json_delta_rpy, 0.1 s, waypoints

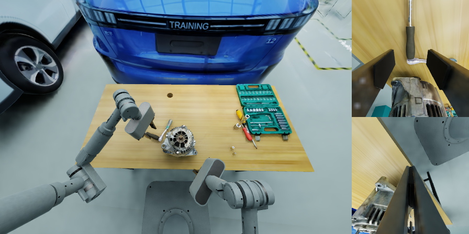R 328 -95 86, 19 11 -98, -82 57 -9, 0. L 529 142 83, -5 -13 -99, 92 -40 0, 56. Base. Head 0 63. Camera 305 0 710, 45 1 -89, 1 -100 0

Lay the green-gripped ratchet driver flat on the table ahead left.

{"right": {"position": {"x": 0.2, "y": -0.2, "z": -0.7}, "rotation": {"roll": -0.1, "pitch": 0.1, "yaw": 0.2}}, "left": {"position": {"x": 0.0, "y": -4.0, "z": -20.0}, "rotation": {"roll": 0.2, "pitch": 0.1, "yaw": -0.4}}, "base": {"forward": -0.4, "left": -0.2, "turn_left": 0.0}, "head": {"pan": 0.0, "tilt": -0.2}}
